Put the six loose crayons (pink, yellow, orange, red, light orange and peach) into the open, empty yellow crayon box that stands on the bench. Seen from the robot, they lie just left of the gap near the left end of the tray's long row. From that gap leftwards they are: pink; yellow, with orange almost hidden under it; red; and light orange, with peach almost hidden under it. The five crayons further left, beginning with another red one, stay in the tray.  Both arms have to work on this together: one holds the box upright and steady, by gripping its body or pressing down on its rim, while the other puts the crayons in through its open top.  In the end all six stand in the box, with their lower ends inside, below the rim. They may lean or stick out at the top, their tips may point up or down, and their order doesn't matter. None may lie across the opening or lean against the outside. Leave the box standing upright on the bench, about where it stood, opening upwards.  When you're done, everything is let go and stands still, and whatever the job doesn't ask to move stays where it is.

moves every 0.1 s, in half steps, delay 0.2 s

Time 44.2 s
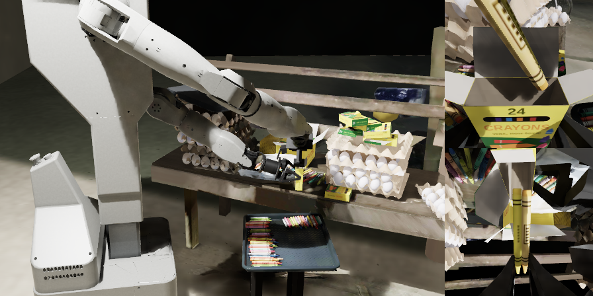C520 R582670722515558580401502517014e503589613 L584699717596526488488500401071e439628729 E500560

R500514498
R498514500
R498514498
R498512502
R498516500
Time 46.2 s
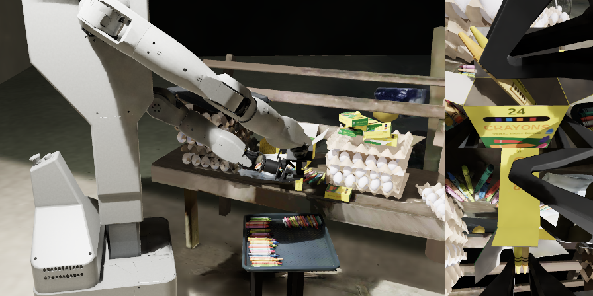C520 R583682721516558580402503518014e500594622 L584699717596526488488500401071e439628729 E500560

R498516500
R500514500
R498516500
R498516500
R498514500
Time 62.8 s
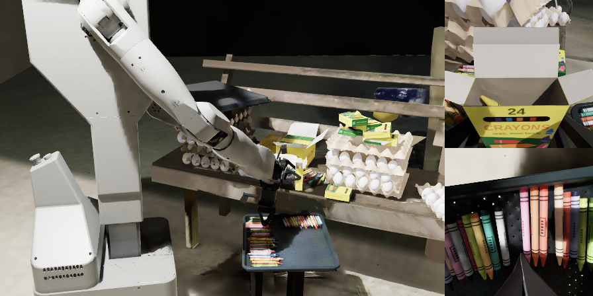C520 R544728665490599493517509598000e482611611 L584699717596526488488500401071e439628729 E500560

R528498515500494498500
R522502512502494498500
R513506508
R508508503
R506512501
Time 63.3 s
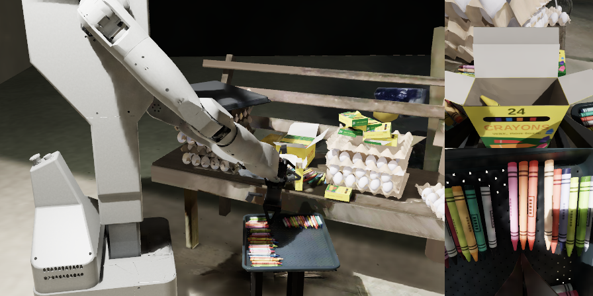C520 R549728668491599494513507599000e484610617 L584699717596526488488500401071e439628729 E500560

R504512503
R503510507
R503508507
R503506507
R501502504
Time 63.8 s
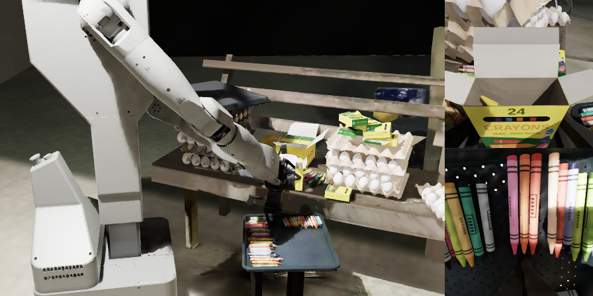C520 R549731668491599494513507599000e484611620 L584699717596526488488500401071e439628729 E500560

R501500504
R501500504
hold
R500502502
R496500501
R494500501
R491500503
R491502490
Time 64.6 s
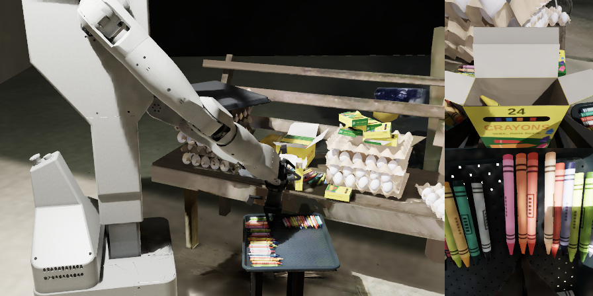C520 R549731670492600494512507599000e484611621 L584699717596526488488500401071e439628729 E500560

R492504485
R491506482
R490506484
R490506486
R488506488
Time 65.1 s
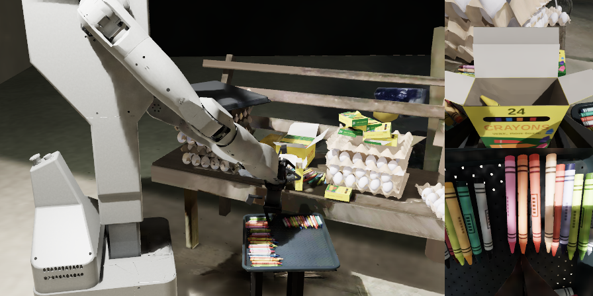C520 R549730668493600494512507599000e484611618 L584699717596526488488500401071e439628729 E500560

R505502485
R521500483
R522480490
R519460497
R503458507
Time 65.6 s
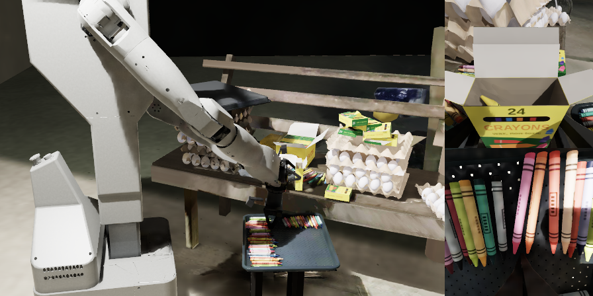C520 R549730663490599493512508599000e484610616 L584699717596526488488500401071e439628729 E500560

R494466497e510486453
R481482491498516500524e501496460
R479490490496530501524
R482504499500522500518
R476522498500506502500
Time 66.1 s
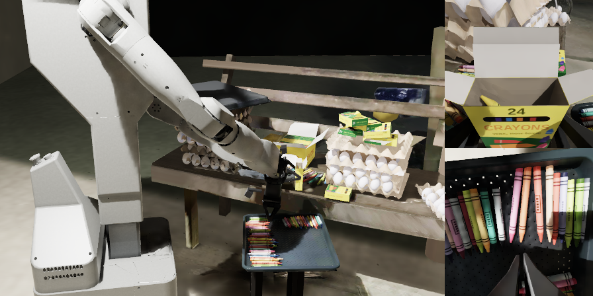C520 R548722666491599494522508597020e485609609 L584699717596526488488500401071e439628729 E500560

R476528500
R482524501
R487518506
R490512509
R493508505
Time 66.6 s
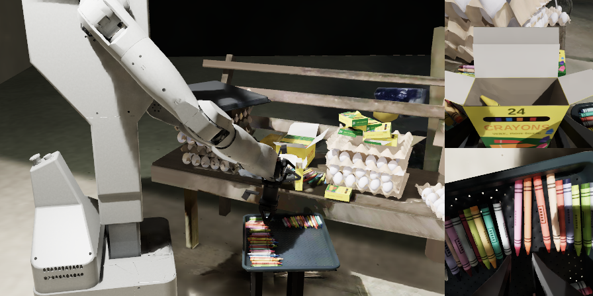C520 R544726665489599494525508597022e483610608 L584699717596526488488500401071e439628729 E500560

R496506501
R498504500
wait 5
R508502499
R514502498
R523502498
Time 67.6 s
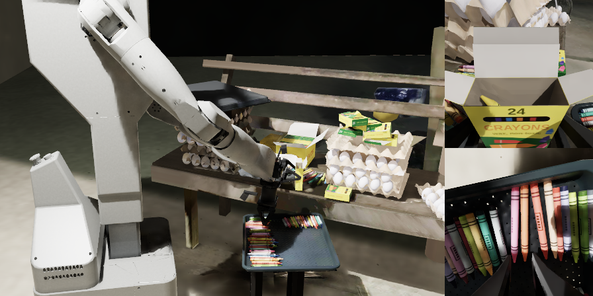C520 R543727666489599494525508597022e483611610 L584699717596526488488500401071e439628729 E500560

R529500499
R534496502
R532494503
R522500504
R513508504
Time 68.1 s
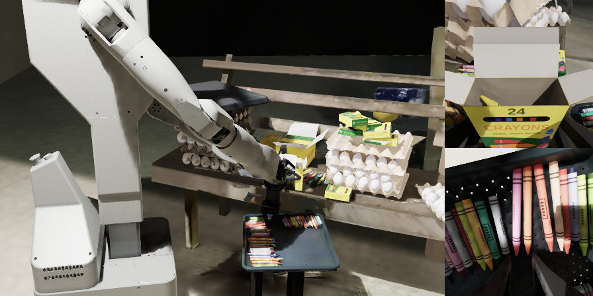C520 R548728664489599494525509596022e484610614 L584699717596526488488500401071e439628729 E500560

R506512503
R503512505
R503508505
R503508505
R504504503
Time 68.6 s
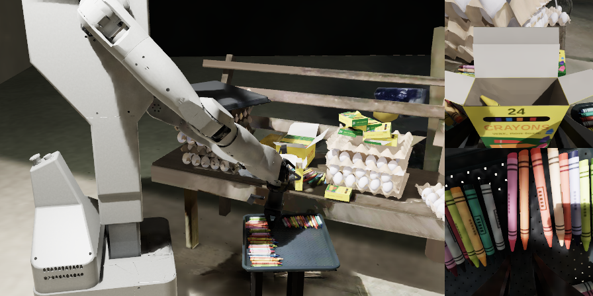C520 R549731665489599494525509596022e484610618 L584699717596526488488500401071e439628729 E500560

hold
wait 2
R502498498
hold
R501498494
R499498494
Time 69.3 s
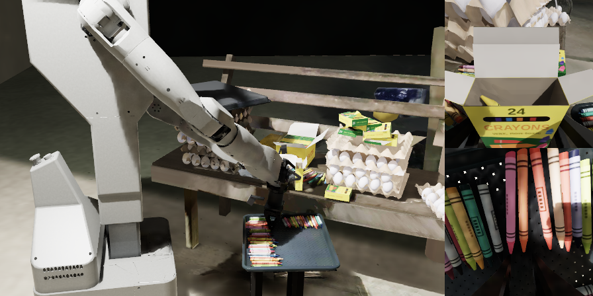C520 R549731665489599494525508597023e484610619 L584699717596526488488500401071e439628729 E500560

R497500491
R496502489
R493502493
R488502498
R486504500
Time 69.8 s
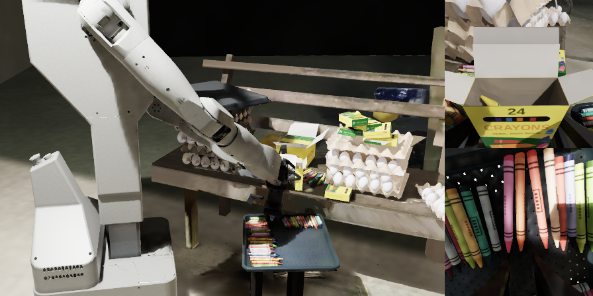C520 R549730666490599495524508597023e484610617 L584699717596526488488500401071e439628729 E500560

R484506497
R482506499
R480506499
R478508500
R475508502
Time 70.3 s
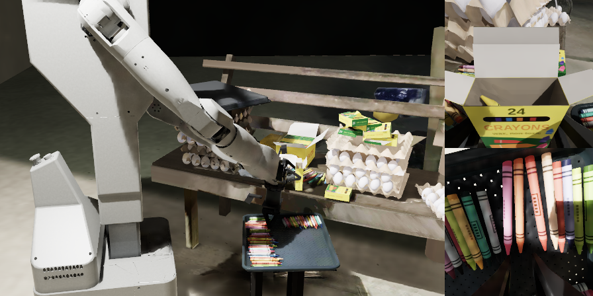C520 R547730666491599494525508597023e484611615 L584699717596526488488500401071e439628729 E500560

R482506501
R484508499
R488508498
R488508498
R488508496
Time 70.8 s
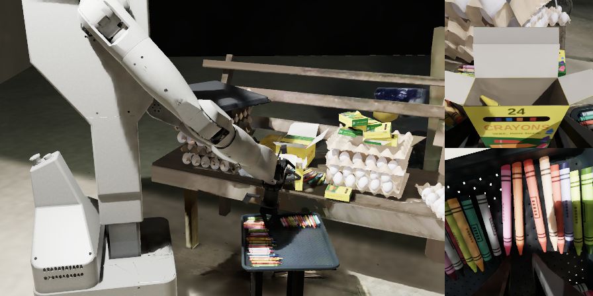C520 R545730667491599494525508597023e483611613 L584699717596526488488500401071e439628729 E500560

R488508498
R488508496
R488508496
R488508496
R488508498
R488508498
R490506498
R490506496
R490508496
R490508498
R490508496
R490506498
R490506498
R490508496
R490508496
R490508496
R490508496
R490506498
R492500499
R492494497
R488492496
R490490496502500500500
R488490496
R487490494
R482492497
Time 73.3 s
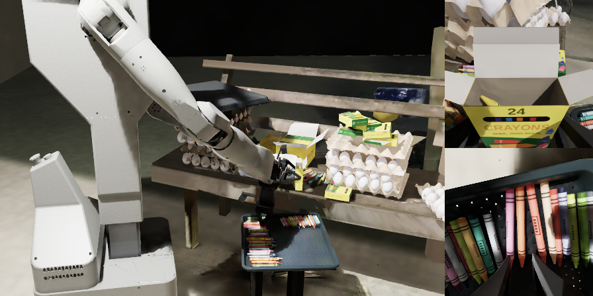C520 R540729667488599495523507597023e482612609 L584699717596526488488500401071e439628729 E500560

R480494497
R484496499
R486496498
R494498499
R496502499
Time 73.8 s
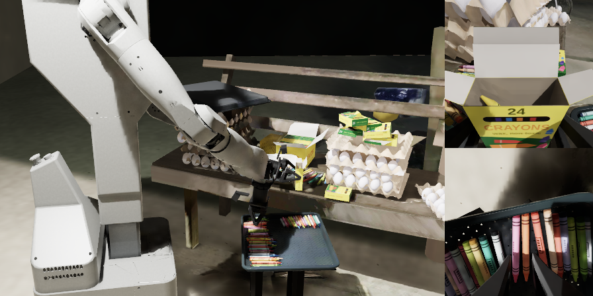C520 R534728668488599495524507597023e480612604 L584699717596526488488500401071e439628729 E500560

R502506498
R509508497
R510506500
R510506500
R509502508
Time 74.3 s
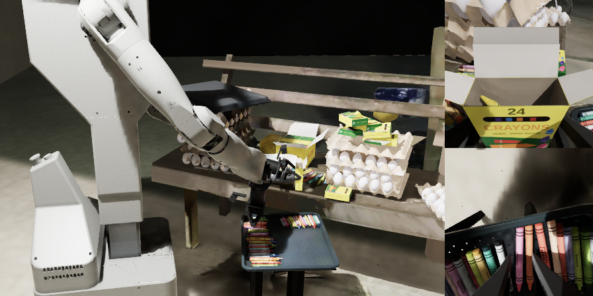C520 R532730666488599495525508597023e479613603 L584699717596526488488500401071e439628729 E500560

R507498509
R507498509
R507498507
R507498507
R507498507
R507498507
R507498507
R507498507
R507498505
R504500503
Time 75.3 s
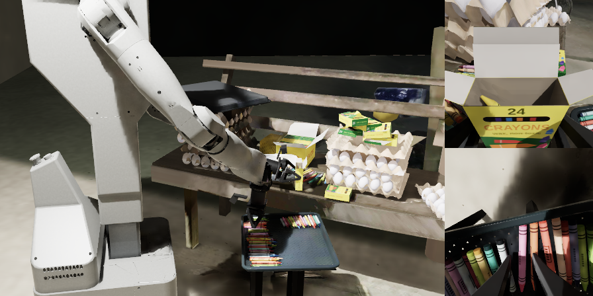C520 R533730667489599495525508597023e479613604 L584699717596526488488500401071e439628729 E500560

hold
R503500496
R503500496
R503502496
R503502494
R503500496
R503500496
R503502496
R503502496
R503502496
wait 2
R503500496
hold
R504498499500500498510
R507498497500500498510
R511498496500500500506
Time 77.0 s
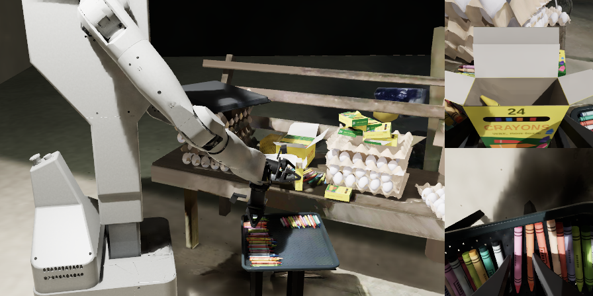C520 R533730667489599495524507597027e479613605 L584699717596526488488500401071e439628729 E500560

R514498498
R516498499500502500494
R516498499500502500494
R510500504
R507500505
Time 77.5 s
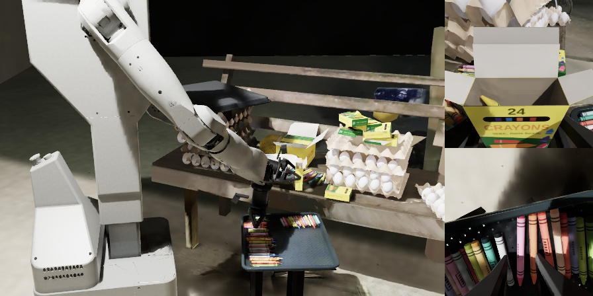C520 R535730666489599494525508597026e480613605 L584699717596526488488500401071e439628729 E500560

R503500505
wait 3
R504500503
R503500505
R503500507
R503500509
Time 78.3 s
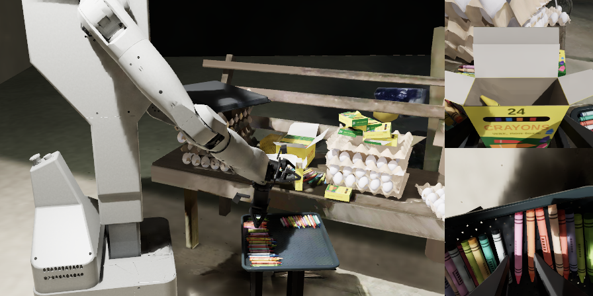C520 R536730666489599495525508597026e480613606 L584699717596526488488500401071e439628729 E500560

R501502506
R502504502
R502506500
R502508500
R502508502
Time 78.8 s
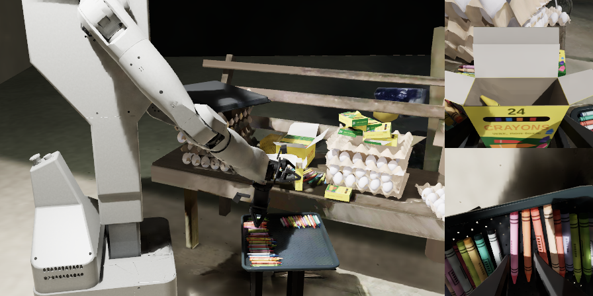C520 R536730667489599495525508597026e480613607 L584699717596526488488500401071e439628729 E500560

R500506502
R500504500
R504504499
R511502498
R514502500
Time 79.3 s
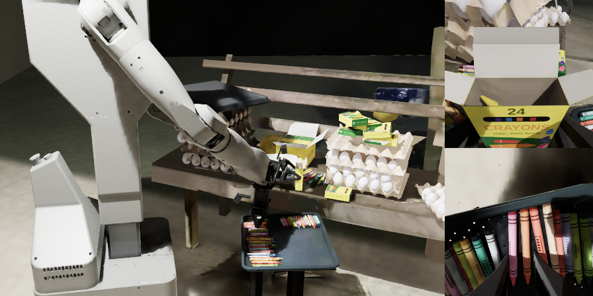C520 R536731667489599496525507597026e480613608 L584699717596526488488500401071e439628729 E500560

R512500502
R512500502
R514500500
R512500500
R514500500
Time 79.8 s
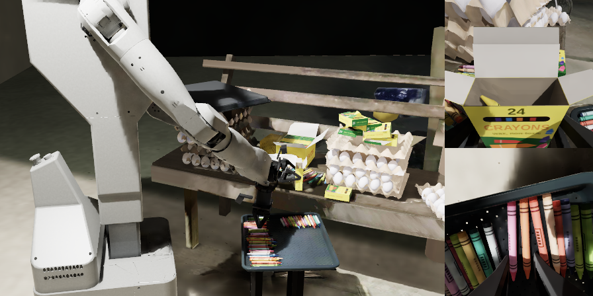C520 R539731667489599495525507596026e481612610 L584699717596526488488500401071e439628729 E500560

R512500500
R508502499
hold
hold
hold
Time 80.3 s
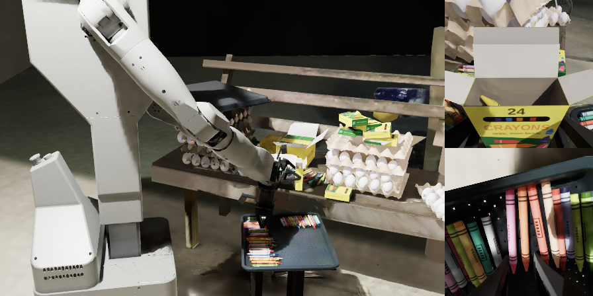C520 R541731667489599496525507596026e482612611 L584699717596526488488500401071e439628729 E500560

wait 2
R500504498
R500504498500500500474
R500504500500500500474
R498502500500500500486
R498502500500500500486
R500502500500500500486
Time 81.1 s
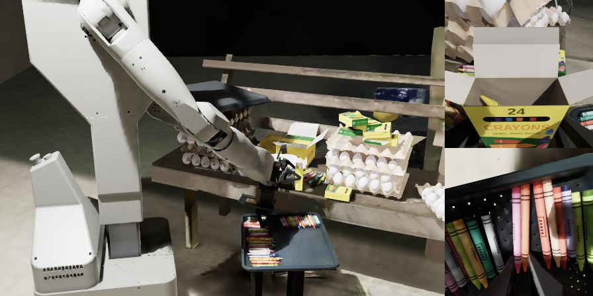C520 R541731667489599495525507597014e482612612 L584699717596526488488500401071e439628729 E500560

R501504496
R507502497
R512500498
R521498495
R525498494
R523482494
R517468497
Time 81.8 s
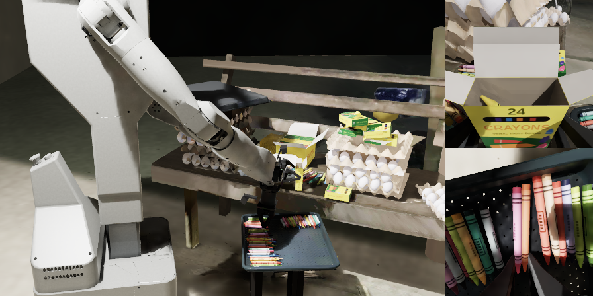C520 R544731666489599496525507597014e483611612 L584699717596526488488500401071e439628729 E500560

R522450500503490492490
R533438495508482487490
R549418488511476482490
R557404487512472480490
R556408493514464476490
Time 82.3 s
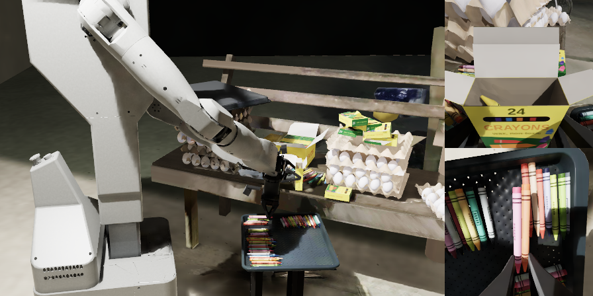C520 R549718670496600501513500599014e486607604 L584699717596526488488500401071e439628729 E500560

R550418506517458472490
R540434515519456471490
R534444516519458473490
R534448514517458472490
R534450514517458472490
